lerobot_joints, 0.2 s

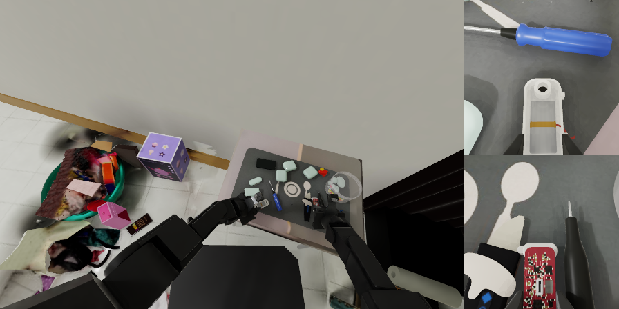R joints 10 13 -1 -59 -11 8 5, 415 -315 19, 71 0 -70, 0 -100 0, 19. L joints 12 1 -41 39 -13 -24 6, 421 -77 16, 30 -71 -64, -92 -39 0, 22. Torso joints 60. Base. Camera 218 26 764, 51 0 -86, 1 -100 1
{"right_j1.pos": 9.9, "right_j2.pos": 13.2, "right_j3.pos": -1.0, "right_j4.pos": -59.5, "right_j5.pos": -10.7, "right_j6.pos": 7.7, "right_j7.pos": 5.2, "right_grip.pos": 19, "left_j1.pos": 12.5, "left_j2.pos": 1.1, "left_j3.pos": -41.0, "left_j4.pos": 39.0, "left_j5.pos": -12.9, "left_j6.pos": -24.4, "left_j7.pos": 5.9, "left_grip.pos": 22, "t1.pos": 60.0, "forward.pos": 0.0, "left.pos": 0.0, "turn_left.pos": 0.0}

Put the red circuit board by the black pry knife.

{"right_j1.pos": 9.7, "right_j2.pos": 13.2, "right_j3.pos": -1.0, "right_j4.pos": -58.9, "right_j5.pos": -10.7, "right_j6.pos": 7.7, "right_j7.pos": 4.9, "right_grip.pos": 14, "left_j1.pos": 12.3, "left_j2.pos": 1.2, "left_j3.pos": -40.9, "left_j4.pos": 38.8, "left_j5.pos": -12.9, "left_j6.pos": -24.1, "left_j7.pos": 5.6, "left_grip.pos": 17, "t1.pos": 60.0, "forward.pos": -0.2, "left.pos": -0.2, "turn_left.pos": 0.0}
